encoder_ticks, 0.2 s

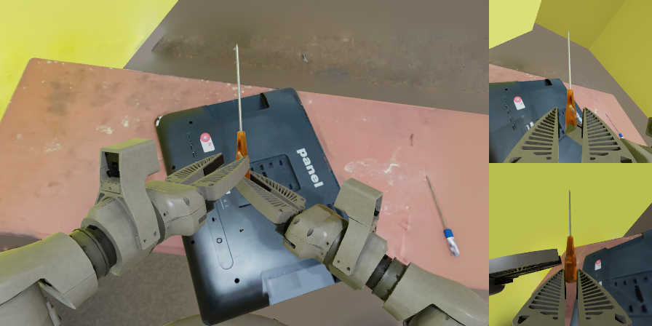R joints -66 -35 -4 -117 67 -31 11, 527 -54 174, 68 69 -24, 43 -65 -63, 21. L joints -21 67 105 -131 -107 -7 23, 541 -26 212, 61 -63 -47, -38 -76 53, 43. Camera 303 0 713, 43 -9 -90, -7 -100 7
1299,1653,1999,718,2808,1699,2172,21,1803,2814,3246,558,831,1963,2306,43

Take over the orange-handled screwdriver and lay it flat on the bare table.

1299,1653,1999,718,2808,1699,2172,0,1806,2782,3242,586,824,1958,2311,44
